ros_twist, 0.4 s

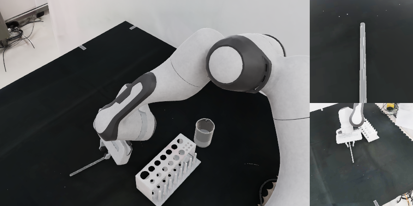R 596 103 45, 12 49 -86, 97 -24 0, 23. Camera 97 376 907, 46 -49 -74, -73 -69 0

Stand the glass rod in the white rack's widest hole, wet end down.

twist: {linear: {x: 0.007, y: 0.026, z: -0.044}, angular: {x: 0.00, y: 0.00, z: 0.00}}
gripper: {position: 0.026}
